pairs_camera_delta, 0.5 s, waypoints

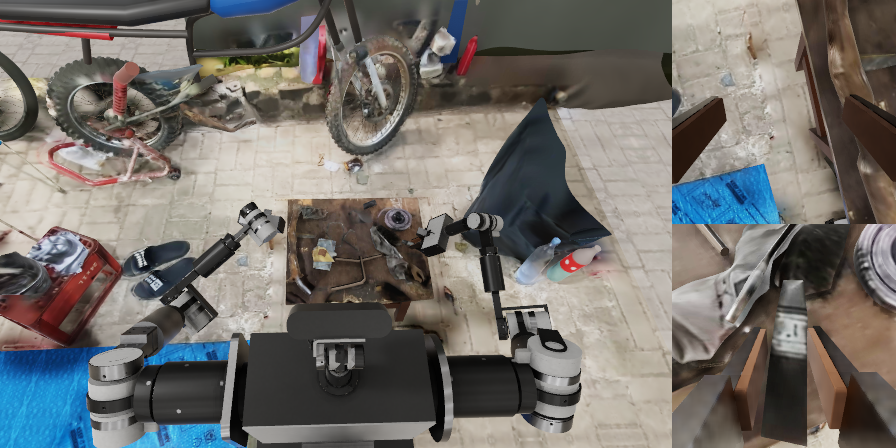R 293 75 1540, -53 29 80, 35 -78 52, 22. L -243 18 1504, 6 20 98, 98 16 -9, 70. Camera 1388, 1 -55 -84

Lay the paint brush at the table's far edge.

R: position x=+17 y=-164 z=+98 rotation rx=+0.1 ry=+13.9 rz=+21.6 grip=-4 | L: position x=+0 y=+0 z=+0 grip=-1
